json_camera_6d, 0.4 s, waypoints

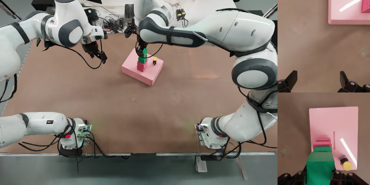R 28 -277 761, 1 34 94, 48 -83 29, 42. L -260 -209 722, 0 35 94, 88 44 -17, 84. Camera 935, -1 -35 -94
{"right": {"position": [0.028, -0.277, 0.761], "rotation": [-0.876, -0.452, 0.171, 0.483, -0.825, 0.293], "gripper": 0.042}, "left": {"position": [-0.260, -0.209, 0.722], "rotation": [0.474, -0.825, 0.309, 0.881, 0.442, -0.171], "gripper": 0.084}}

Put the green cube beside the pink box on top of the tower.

{"right": {"position": [0.029, -0.277, 0.761], "rotation": [-0.880, -0.443, 0.172, 0.475, -0.826, 0.302], "gripper": 0.002}, "left": {"position": [-0.260, -0.210, 0.722], "rotation": [0.474, -0.825, 0.309, 0.881, 0.442, -0.171], "gripper": 0.085}}
